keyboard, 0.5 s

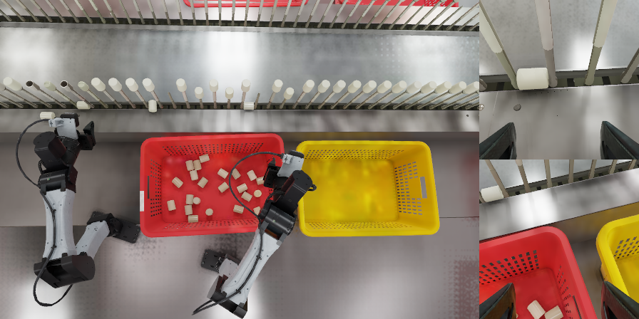R 186 875 140, 14 66 73, 98 3 -22, 59. L -475 960 280, -1 53 85, 100 3 -1, 59. Camera 1081, 6 98 17, 100 -6 0

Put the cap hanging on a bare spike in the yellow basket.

R> d19 r4 w72 i12 q5 l2 x13 L> a17 f23 w30 i2 q1 x3
